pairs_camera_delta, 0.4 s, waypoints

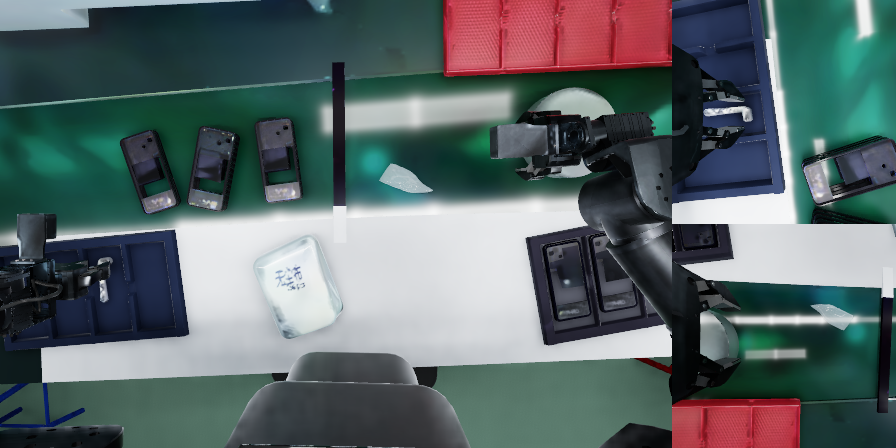R 339 -138 761, -9 -9 99, -5 -99 -9, 73. L -488 90 849, 5 -12 99, 100 5 -4, 40. Camera 861, -5 9 -99

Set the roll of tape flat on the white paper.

R: position x=+51 y=-12 z=-3 rotation rx=-0.4 ry=+0.3 rz=-1.8 grip=+6 | L: position x=-1 y=+2 z=-24 rotation rx=+0.3 ry=+0.3 rz=-0.1 grip=+7
